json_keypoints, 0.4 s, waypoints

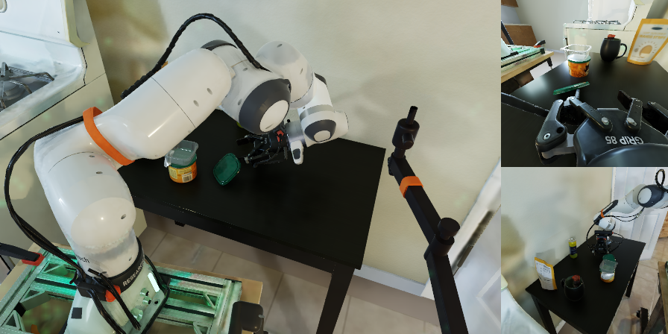R 520 -123 43, -22 92 -32, 97 23 -1, 87. Camera -369 -355 792, 73 15 -66, 21 -98 1
{"arm": {"points": [546.1, -234.0, 81.9, 467.7, -135.5, 44.2, 572.3, -111.3, 42.7]}}

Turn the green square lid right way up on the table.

{"arm": {"points": [551.1, -245.4, 103.4, 477.0, -178.3, 17.9, 580.9, -150.7, 17.1]}}
